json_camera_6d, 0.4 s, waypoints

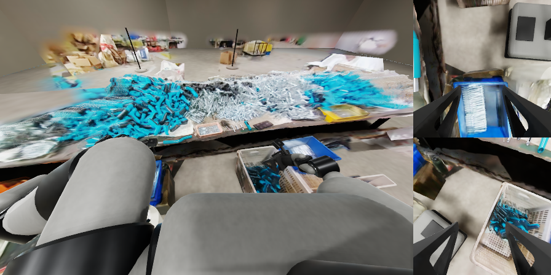R 351 124 646, -36 16 92, 82 -41 40, 77. L -323 110 685, 42 60 68, 8 72 -69, 67. Base. Camera 1282, 0 -70 -72
{"right": {"position": [0.351, 0.124, 0.646], "rotation": [-0.436, -0.900, -0.015, 0.823, -0.406, 0.398], "gripper": 0.077}, "left": {"position": [-0.323, 0.110, 0.685], "rotation": [0.906, -0.343, -0.248, 0.085, 0.721, -0.688], "gripper": 0.067}, "base": [0.000, 0.000, 0.000]}

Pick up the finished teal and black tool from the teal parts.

{"right": {"position": [0.351, 0.124, 0.646], "rotation": [-0.436, -0.900, -0.013, 0.823, -0.405, 0.397], "gripper": 0.076}, "left": {"position": [-0.323, 0.110, 0.685], "rotation": [0.906, -0.343, -0.249, 0.084, 0.722, -0.687], "gripper": 0.067}, "base": [0.019, 0.001, 0.000]}
